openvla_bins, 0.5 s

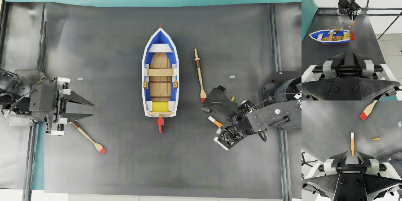R 250 87 744, 2 20 98, 64 -76 14, 29. L -176 26 650, 86 13 49, -5 98 -18, 22. Camera 816, -3 -18 -98

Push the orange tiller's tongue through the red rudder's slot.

128 128 128 128 128 128 91 128 128 128 128 128 128 74
